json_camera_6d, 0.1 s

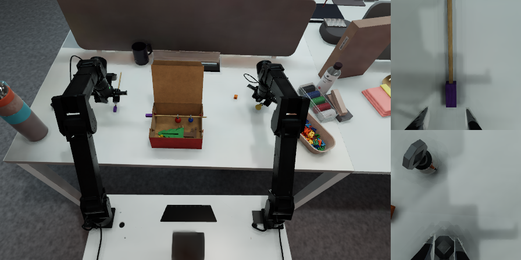R 316 -128 1094, 19 36 91, 74 56 -37, 17. L -374 -122 1037, -4 37 93, 100 -3 5, 31. Camera 871, 3 -54 -84
{"right": {"position": [0.316, -0.128, 1.094], "rotation": [0.649, -0.744, 0.159, 0.738, 0.563, -0.372], "gripper": 0.017}, "left": {"position": [-0.374, -0.122, 1.037], "rotation": [-0.044, -0.930, 0.364, 0.998, -0.027, 0.050], "gripper": 0.031}}

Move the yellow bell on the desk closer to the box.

{"right": {"position": [0.298, -0.119, 1.081], "rotation": [0.499, -0.845, 0.191, 0.856, 0.445, -0.263], "gripper": 0.011}, "left": {"position": [-0.374, -0.122, 1.036], "rotation": [-0.043, -0.931, 0.364, 0.998, -0.026, 0.052], "gripper": 0.030}}
